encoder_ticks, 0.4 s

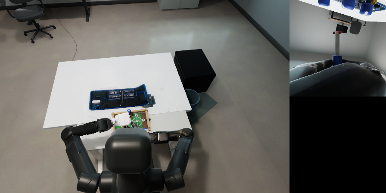R joints -57 -35 82 -25 -135 3 16, 389 50 219, 91 39 -10, -41 88 -23, 11, tips -33 91 166, -35 129 176, -33 94 115, -52 94 112, -70 99 108. L joints -66 45 -44 -35 30 -3 -53, 375 51 254, 32 -9 -94, 20 -97 16, 30, tips 3 88 164, 5 142 177, 14 99 111, 32 102 111, 50 107 111. Camera -87 -48 1237, 57 -3 -82, -3 -100 2
1397,1651,2978,1762,507,2086,2235,11,-33,91,166,-35,129,176,-33,94,115,-52,94,112,-70,99,108,1296,2558,1544,1651,2391,2009,1446,30,3,88,164,5,142,177,14,99,111,32,102,111,50,107,111

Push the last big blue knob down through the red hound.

1397,1651,2978,1762,507,2085,2234,30,-33,88,167,-36,136,178,-33,94,115,-52,94,112,-70,99,108,1297,2558,1544,1651,2392,2009,1446,21,3,88,164,5,142,177,14,99,111,32,102,111,50,107,110
